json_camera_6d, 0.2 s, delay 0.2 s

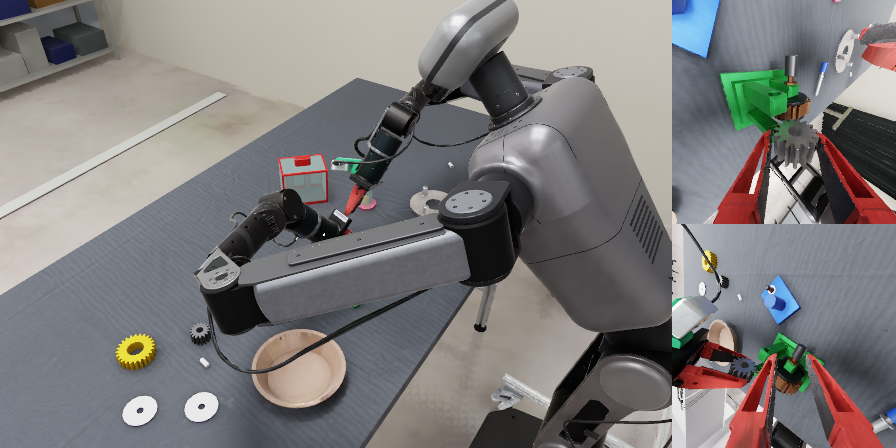R 38 -36 1244, -47 83 30, 33 -15 93, 32. L 30 53 1167, 57 35 74, 57 -82 -5, 42. Camera 906, 0 -78 -63
{"right": {"position": [0.038, -0.036, 1.244], "rotation": [-0.820, -0.536, 0.198, 0.325, -0.153, 0.933], "gripper": 0.032}, "left": {"position": [0.030, 0.053, 1.167], "rotation": [-0.589, -0.455, 0.667, 0.571, -0.819, -0.055], "gripper": 0.042}}

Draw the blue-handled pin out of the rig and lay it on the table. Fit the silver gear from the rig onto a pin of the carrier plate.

{"right": {"position": [0.028, -0.037, 1.211], "rotation": [-0.829, -0.552, 0.092, 0.203, -0.145, 0.968], "gripper": 0.034}, "left": {"position": [0.030, 0.053, 1.167], "rotation": [-0.590, -0.455, 0.667, 0.571, -0.819, -0.055], "gripper": 0.000}}
